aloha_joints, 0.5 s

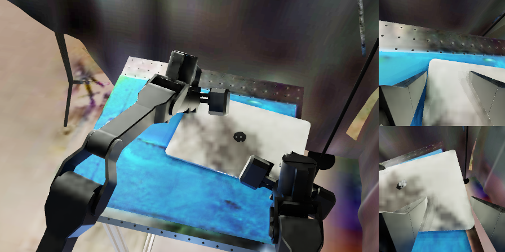R joints 32 156 131 -10 4 20, 603 114 29, 73 38 -57, 28 -93 -25, 69. L joints 13 153 130 -21 5 -14, 663 389 27, 72 8 -69, 33 -91 24, 69. Camera 146 2 762, 47 39 -79, 63 -78 -1
[0.230, 2.664, 2.266, -0.360, 0.090, -0.250, 0.80, 0.553, 2.721, 2.279, -0.171, 0.064, 0.358, 0.81]

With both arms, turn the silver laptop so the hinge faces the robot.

[0.202, 2.665, 2.255, -0.325, 0.103, -0.227, 0.79, 0.588, 2.693, 2.270, -0.248, 0.128, 0.427, 0.80]
